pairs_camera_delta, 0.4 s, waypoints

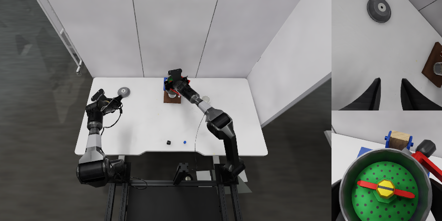R 53 -181 1071, -18 -31 93, 97 -21 11, 91. L -263 -35 927, 14 -13 98, 75 -64 -19, 22. Camera 1043, 1 -47 -88

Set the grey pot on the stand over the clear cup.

R: position x=-2 y=-9 z=-12 rotation rx=+0.6 ry=-0.8 rz=+0.9 grip=-40 | L: position x=+90 y=-63 z=+47 rotation rx=-16.7 ry=+26.1 rz=-34.4 grip=+1
